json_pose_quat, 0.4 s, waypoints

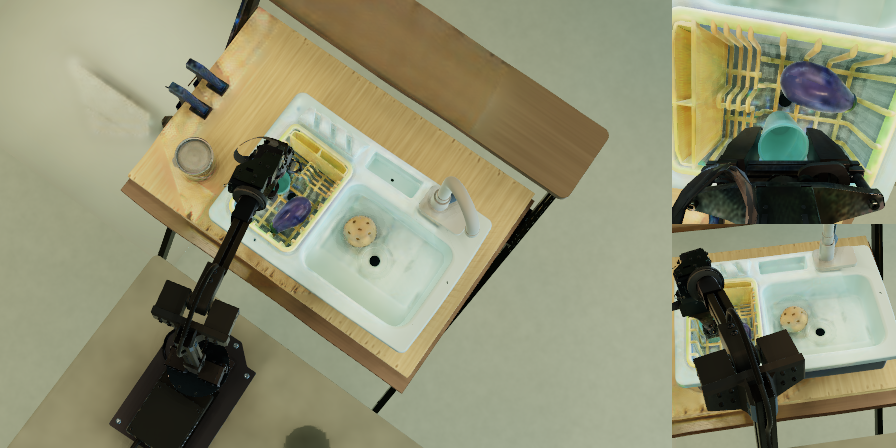R 314 50 64, 0 0 -100, -100 -7 0, 40. Camera 81 -193 1473, 16 9 -98, 53 -85 1
{"arm": {"position": [0.314, 0.050, 0.064], "rotation": [0.001, -0.730, 0.683, -0.001], "gripper": 0.040}}

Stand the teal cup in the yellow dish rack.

{"arm": {"position": [0.314, 0.052, 0.063], "rotation": [0.001, -0.733, 0.680, -0.003], "gripper": 0.050}}
